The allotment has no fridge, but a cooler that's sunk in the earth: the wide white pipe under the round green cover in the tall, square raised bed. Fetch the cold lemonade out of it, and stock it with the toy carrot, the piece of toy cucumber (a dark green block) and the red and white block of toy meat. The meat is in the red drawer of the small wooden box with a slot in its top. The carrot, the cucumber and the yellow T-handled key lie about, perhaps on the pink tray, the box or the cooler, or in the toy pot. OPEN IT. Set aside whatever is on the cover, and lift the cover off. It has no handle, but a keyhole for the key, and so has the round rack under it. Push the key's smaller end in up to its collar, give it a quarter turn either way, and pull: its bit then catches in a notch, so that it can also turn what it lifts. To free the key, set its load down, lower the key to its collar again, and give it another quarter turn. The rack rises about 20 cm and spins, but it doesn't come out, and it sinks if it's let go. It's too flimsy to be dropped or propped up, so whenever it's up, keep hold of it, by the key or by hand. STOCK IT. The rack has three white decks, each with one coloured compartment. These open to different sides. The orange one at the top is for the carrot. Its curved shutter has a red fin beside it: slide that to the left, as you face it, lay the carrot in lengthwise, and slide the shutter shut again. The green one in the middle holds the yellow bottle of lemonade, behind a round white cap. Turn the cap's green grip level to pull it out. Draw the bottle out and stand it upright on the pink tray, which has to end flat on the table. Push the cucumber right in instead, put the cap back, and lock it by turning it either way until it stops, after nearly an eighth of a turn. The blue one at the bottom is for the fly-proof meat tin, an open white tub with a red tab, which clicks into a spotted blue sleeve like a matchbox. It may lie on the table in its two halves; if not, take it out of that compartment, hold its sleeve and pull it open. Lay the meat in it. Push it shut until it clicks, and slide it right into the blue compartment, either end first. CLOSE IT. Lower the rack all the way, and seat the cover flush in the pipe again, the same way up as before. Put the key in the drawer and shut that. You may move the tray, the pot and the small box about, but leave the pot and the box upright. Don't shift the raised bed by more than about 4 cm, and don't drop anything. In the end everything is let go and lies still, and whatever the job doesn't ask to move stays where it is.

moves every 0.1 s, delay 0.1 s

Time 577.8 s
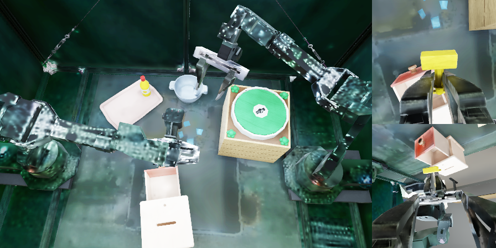C566 R517653343465577447584500445059 L493684309513595529598492484010

L479525471484488504490
L481522474486489503490
L484517480489491503490
L487514483491493503490
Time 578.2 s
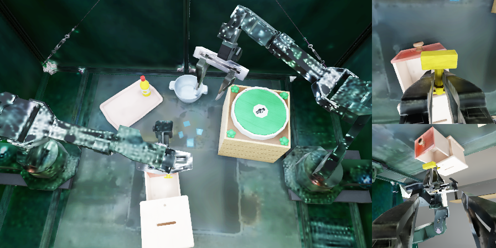C566 R517654343465577447584500445059 L487692300506599514600494500010

L488512486492493503490
L489511488493494503490
L489510489494495502490
L490509490495496502490
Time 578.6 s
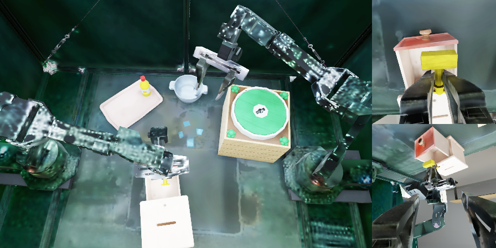C566 R517654343465577447584500445059 L485695296503600506600496508010

L492506493496497502490
L492507493496497502490
L492506493496497502490
L491507493496497502490
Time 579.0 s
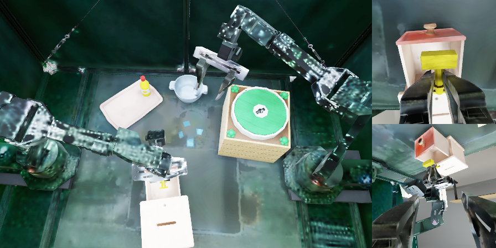C566 R517654343465577447584500445059 L483697294503600502599497512010

L493505495497497502490
L494504496498498502490
L495502497
L495503498
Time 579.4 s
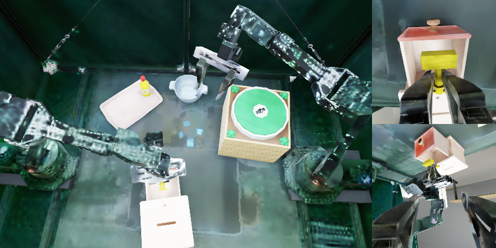C566 R517654343465577447584500445059 L482698293502600500599498514010

L495503499
L495502498
L496502498
L498501499
L498501499
